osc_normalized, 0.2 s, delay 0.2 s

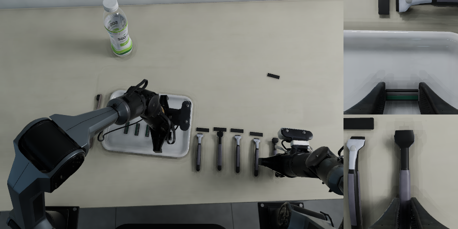R 158 -314 17, 21 12 -97, -10 -98 -15, 12. L 262 -3 19, -3 -26 -96, -99 13 0, 38. Camera -6 -13 863, 36 0 -93, -2 -100 -1

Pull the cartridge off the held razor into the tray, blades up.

[0.000, -0.003, 0.000, 0.000, 0.000, -0.005, 0.43, 0.000, 0.000, 0.025, 0.000, 0.000, 0.000, -0.06]
